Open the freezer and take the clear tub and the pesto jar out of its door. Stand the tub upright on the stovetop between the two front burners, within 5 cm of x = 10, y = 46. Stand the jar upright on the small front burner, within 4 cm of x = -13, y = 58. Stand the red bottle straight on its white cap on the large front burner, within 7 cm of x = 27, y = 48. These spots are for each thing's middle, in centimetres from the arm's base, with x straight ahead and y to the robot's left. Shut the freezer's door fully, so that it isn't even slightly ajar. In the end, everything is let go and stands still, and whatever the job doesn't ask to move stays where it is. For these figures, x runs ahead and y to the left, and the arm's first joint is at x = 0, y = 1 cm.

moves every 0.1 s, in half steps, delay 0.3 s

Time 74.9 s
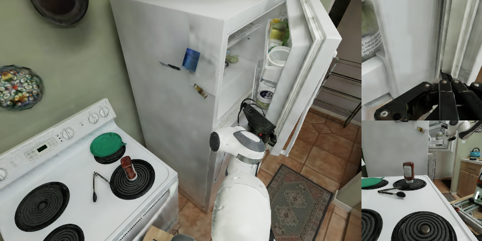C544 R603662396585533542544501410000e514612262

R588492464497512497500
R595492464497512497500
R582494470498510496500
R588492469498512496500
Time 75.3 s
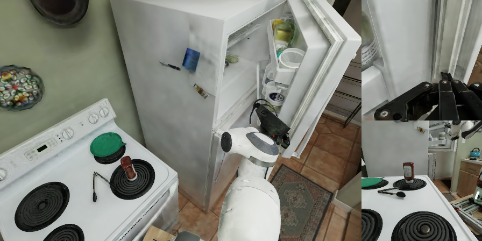C544 R613659392586533539541501409000e514612262

R591490472500512497500
R600490471498512499500
R584490477498510499500
R590490476498512499500
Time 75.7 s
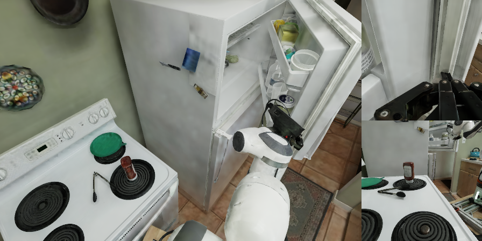C544 R625658388588532534536500407000e516611266

R592490477500512497500
R596490478498512499500
R583494481498510499500
R579494483498510499500
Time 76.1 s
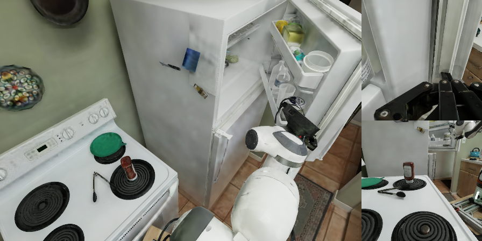C544 R636656385589532531533501405000e518611270

R571496486500510500500
R561498489500510500500
R554500488502510501500
R546502489500508503500
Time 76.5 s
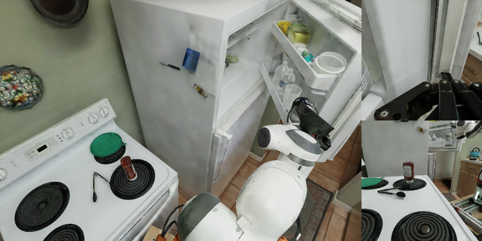C544 R648654383591531527529500404000e521610277

R539504488502508504500
R534504487502506504500
R533504486500506503500
R531504484500506503500
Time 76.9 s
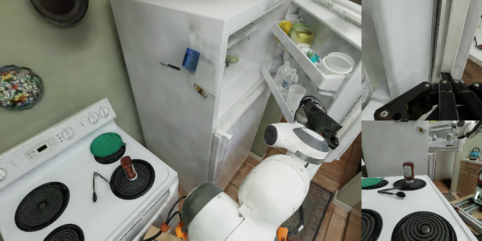C544 R655653383592530525526499404000e523611283

R531504484500506503500
R526506485500506503500
R521506484500506503500
R516508484500506503500
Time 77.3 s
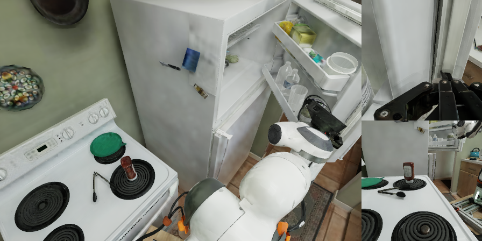C544 R658652383592530524526499403000e524611285

R512508486502504504500
R510508485502504504500
R510508485502504504500
R510508485
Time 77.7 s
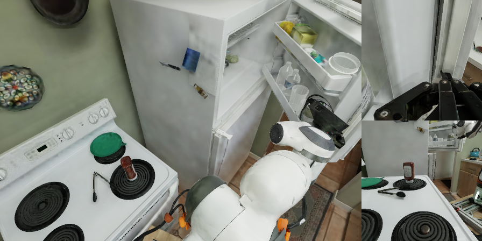C544 R660652383593530524525499403000e525611287

R506506489
R501504496
hold
R495500503
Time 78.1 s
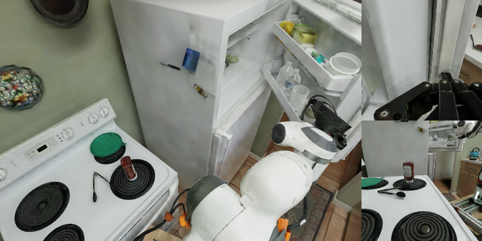C544 R661652381592531523524500403000e525611287

R495500503
R496500502
hold
hold
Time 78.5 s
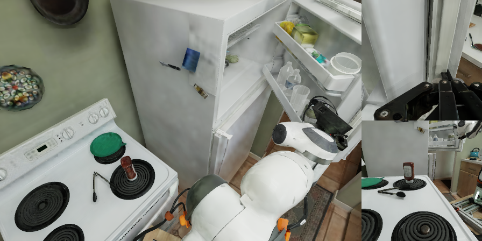C544 R662653381592531522523500403000e525611287

hold
hold
R465478502500502500514
R429456504500502500510
R407442503500502497520
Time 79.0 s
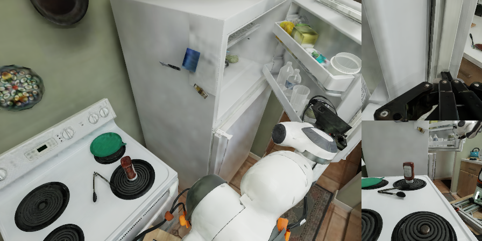C544 R661653381592531522523500403000e525611287

R392442499500502497511
R398454491501502498510
R400468492501508493522
R402476496502512486521
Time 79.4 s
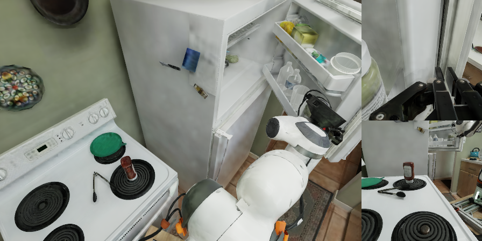C544 R655646384593529522523500403017e522611284

R411484501501512483521
R418484523504514477531
R427482538507516472521
R446484533508514475519
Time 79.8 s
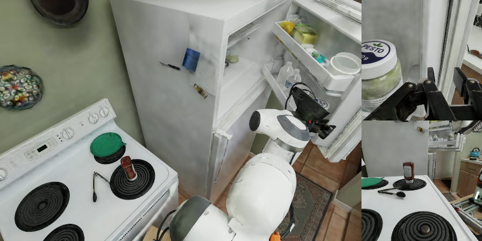C544 R642640386595525519520498402037e518610276

R466488553509514474524
R486492564509514474515
R500490572507514472513
R504486564508510478500
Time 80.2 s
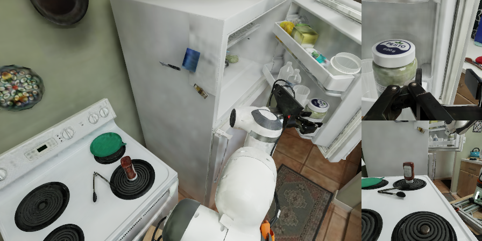C544 R631638391598515513513497401063e516610278

R507482560508510478511
R508478553508508481511
R506476549508508481509
R503476547508506481500
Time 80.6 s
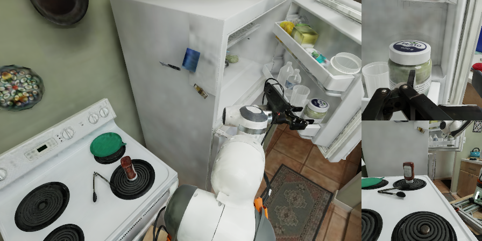C544 R629639399599507507508496400078e517610287

R501476543507506482500
R501478537508504484500
R500478531507504485500
R498478530507504485500
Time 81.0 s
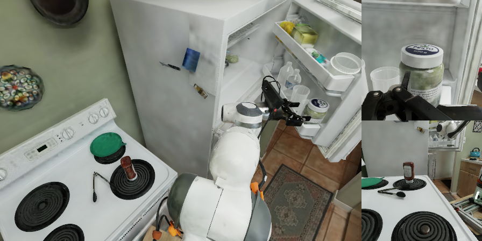C544 R630639405600502504504497400088e518611295

R500476528507504485500
R498476527507502485500
R498478522507502488500
R497478516507502488500
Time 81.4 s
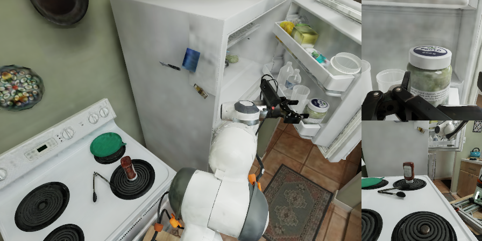C544 R630639409600499502502497400088e519612300

R497478510506500489500
R496478507506500489500
R495478506508500491500
R495478506508500491500
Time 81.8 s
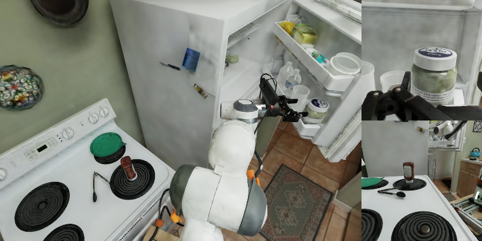C544 R630639411600497501501497400088e519613303

R495484506506500492500
R498490506502500494500
R502496501
R504500501
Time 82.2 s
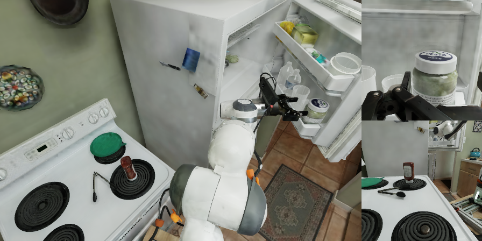C544 R630637411600495501501499400088e519613303

R504500498
hold
hold
hold
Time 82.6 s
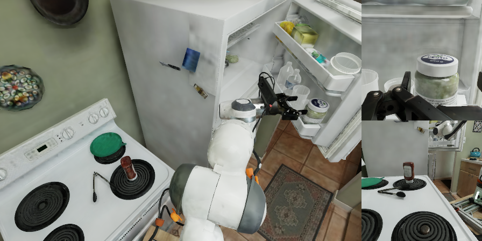C544 R630636412600493501501500400088e519613303

hold
R516502508
R534502515
R561502517
R578504518
R572504516
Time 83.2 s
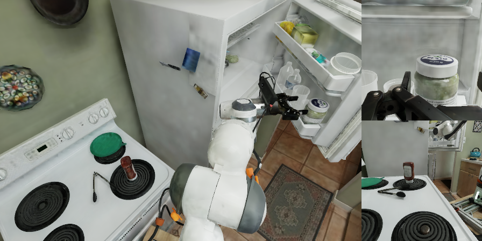C544 R630636412600492501500500400088e519613304

R567504514
R558504515
R541504513500494503500
R539504512500494503500
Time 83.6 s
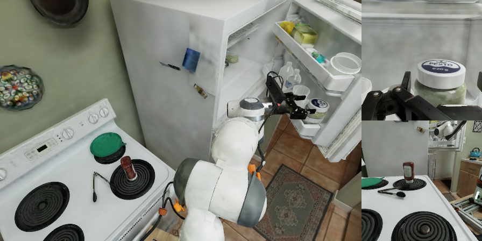C544 R639636412600492499499500400088e521615308

R536504509500494503500
R535504508
R532504506
R530506504
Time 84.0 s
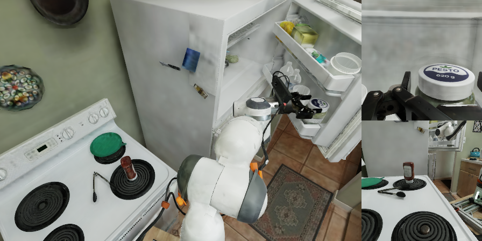C544 R645636413600492500500499400088e523616311

R529506503
R523506504
R522506502
R520506501
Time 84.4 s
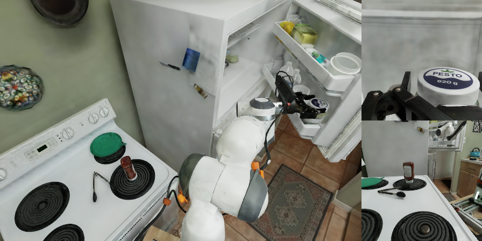C544 R649636413600492500500499400088e524617312

R517506501
R514506502
R512506505
R509506505
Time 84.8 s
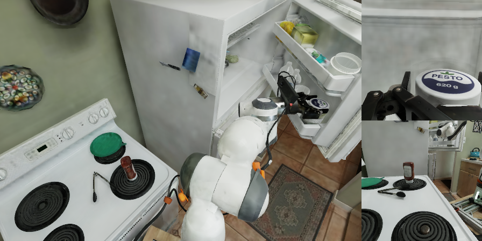C544 R650636412600492500500499400088e524617313

R507504504
R505502504
hold
hold
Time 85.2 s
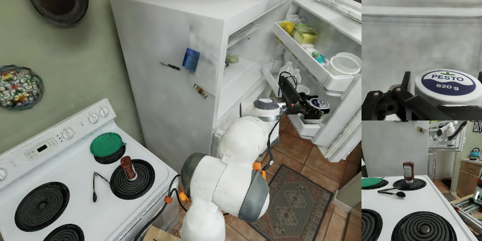C544 R652636412600492501501499400088e525617313

R497502503
hold
hold
hold
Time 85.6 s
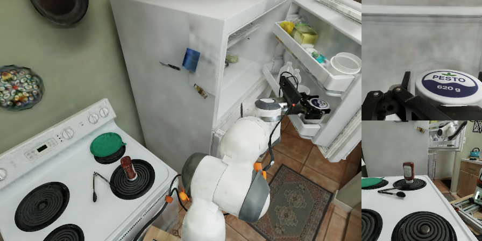C544 R652636413600493502502499400088e525617313

hold
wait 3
R498498499500500500460
R498498499500500500460
R498498499500500500460
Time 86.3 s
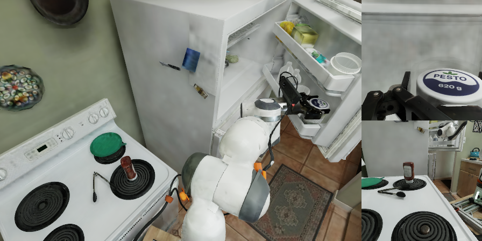C544 R652637413600493502502499400088e525617313

R498500499500500500460
R498500499500500500460
R498500499500500500460
hold
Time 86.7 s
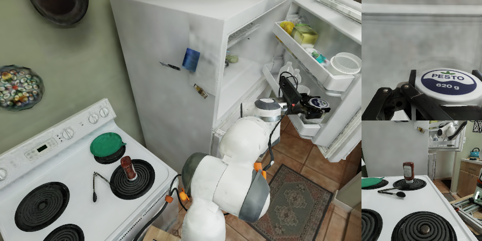C544 R652636413600493502502500400075e525617313

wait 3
R501476498501500496490
R503452500501500490490
R503430500502500478490
R501408498501500467490
R490406497503500456490
R477412494502500447490
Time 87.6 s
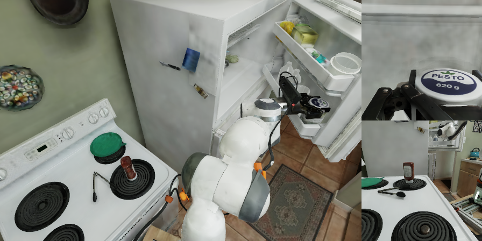C544 R652636413600492503503499400075e525617313

R460432495502498444490
R446450496500494443490
R439464498500492443490
R437468494500490443490
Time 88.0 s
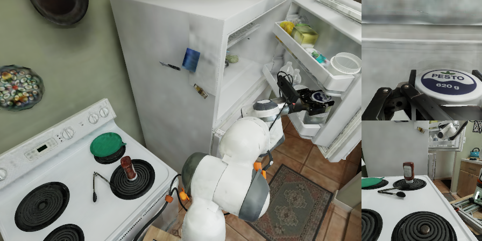C544 R651627414596473505504498400075e525617313

R435468490498490443490
R431466489496488445490
R428456484496488452490
R426446480495490462490
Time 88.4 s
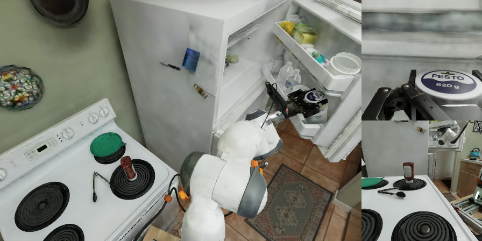C544 R644625415585449510509495401075e524618315

R420428475495490472490
R412414468494490482490
R399400462493488496490
R390394458491488505490
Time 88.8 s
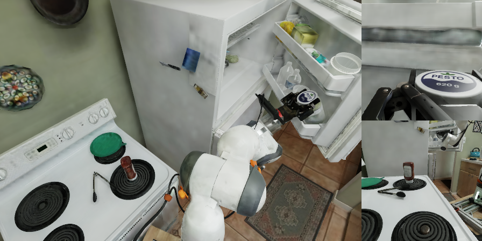C544 R635625417572433519515488402075e524618314

R387408455487488513490
R385426454487486518490
R392446454487488518490
R393462453490488515490
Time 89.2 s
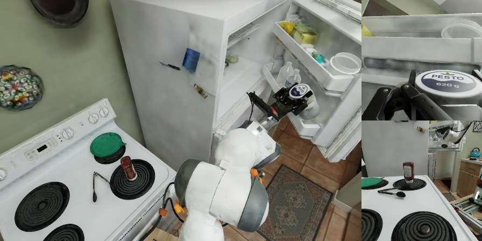C544 R623615417568432527523484404075e521613304

R398472451490488515490
R399480450492490516490
R425480453495494512490
R425478453495494512490
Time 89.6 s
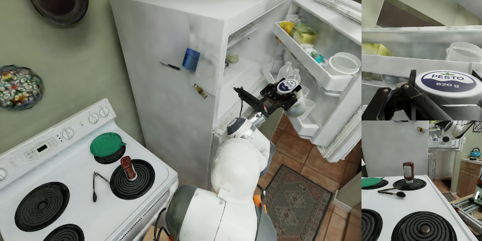C544 R607609415571441538534482408075e518610285

R422478456495492512490
R412480455494490516490
R427476460495494512490
R424476457495492512490
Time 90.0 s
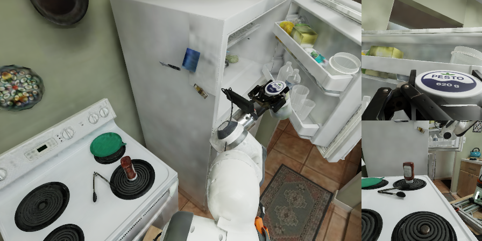C544 R595609413572447545542482411075e516610273

R422476456495492512490
R414478457496490515490
R431476461495492512490
R427476460495492512490
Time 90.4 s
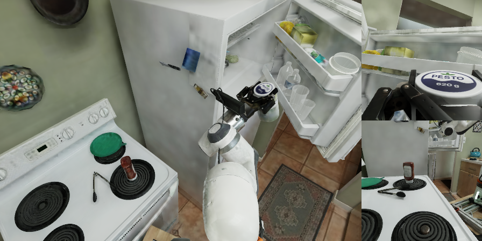C544 R583609410572453551549483415075e515612263

R424478460495490512490e502530426
R414478460494488513490
R430478465497492510490
R429476464495490512490
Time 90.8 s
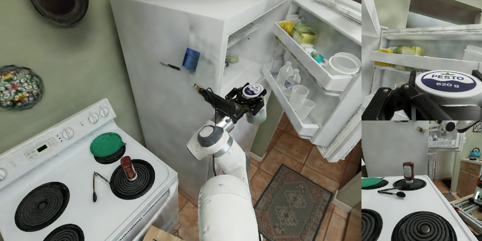C544 R571609408572460557556485419075e515615254

R426478464495490512490
R416478464493488515490
R432476466497490510490
R430476465495488512490
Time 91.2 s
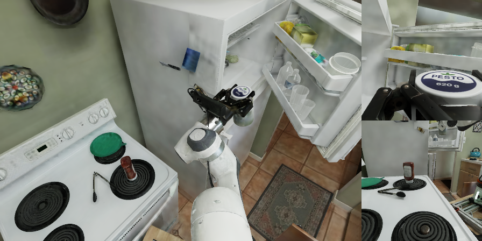C544 R560609406570466563562487423075e515618247

R427478465495488512490
R417480465493486515490
R433478468497490510490
R430478468495488512490
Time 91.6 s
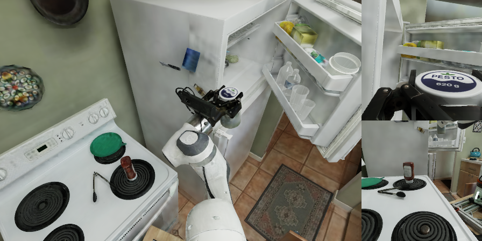C544 R548609403568472568568490428075e516621242

R428480468495488512490
R421480470494486513490
R432478472495488512490
R439478473495488509490
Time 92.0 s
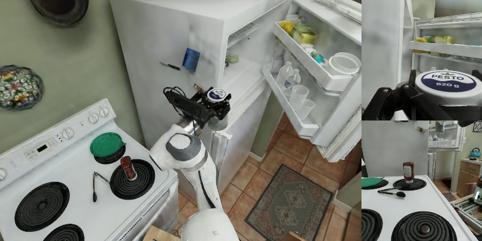C544 R538609401565477572573493432075e517623238

R451478475495490509490
R458480478495490509490
R463478479496492507490
R468478482498492506490
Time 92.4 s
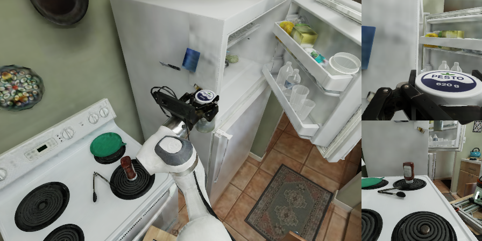C544 R526609399562483577577496437075e519625235

R474478484496494505490
R479478485496494505490
R482476485497496503490
R480474486497496503490
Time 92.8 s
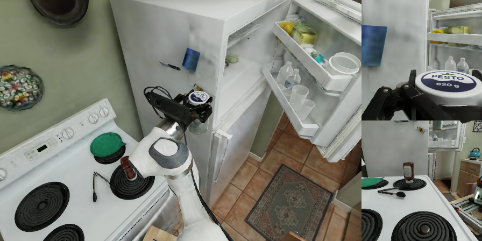C544 R519609397559487580580499440075e521626234

R480474486499496504490
R486474486
R492472488
R499472489
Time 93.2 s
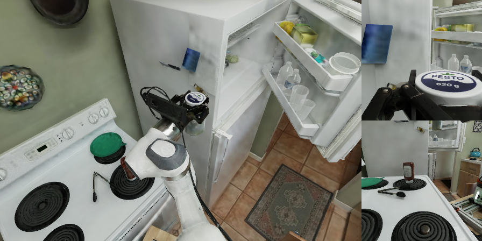C544 R517609397558488581581499442075e521626233

R501472490
R501472490
R501472490
R502474491
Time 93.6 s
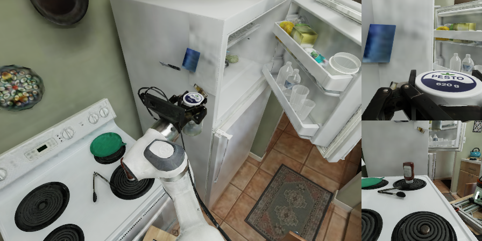C544 R515609396557489581582500443075e521627233

R502480494
R504490498
R505498504
R503504505
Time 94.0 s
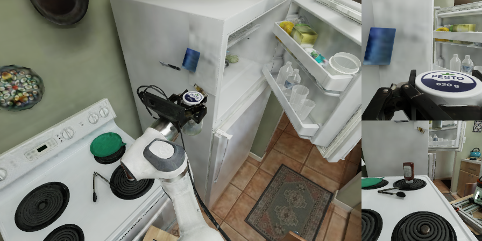C544 R514607395557489582582500443075e522627232

R502504504
R499504504
R499502504
R499502504
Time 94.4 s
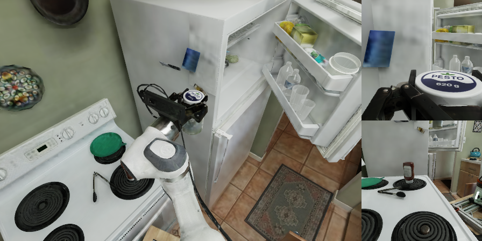C544 R515606394557489582582500443075e523628232

hold
hold
hold
hold
hold
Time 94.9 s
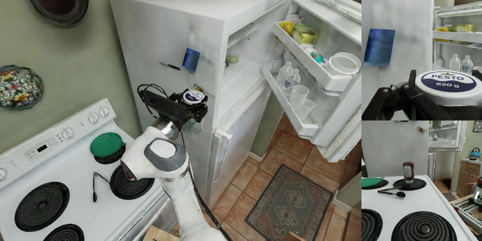C544 R515606395557490582582500443075e523627233

hold
hold
hold
hold
R491504505500498500490e503498503
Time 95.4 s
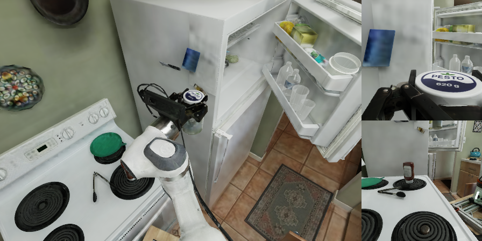C544 R515606395557489582582500443075e523627233

R463516516500492497490e508490515
R421534533502482494490e517480535
R369554547505472491490e525466557
R313578555509460489490e526454581
R260604550512448486490e521446603
R314584533510460491490e510460579
R285598514512452492490e500460588
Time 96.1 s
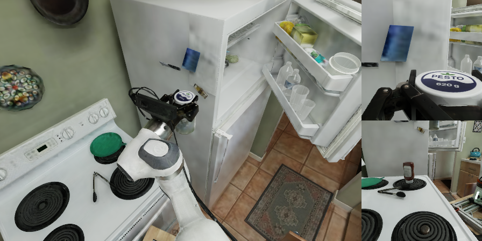C544 R503610399549488587587498451075e525624238

R249610486514440493490e488460596
R304586480512452495490e488472571
R261612447511438496490e478470583
R226632404510424498490e461472590
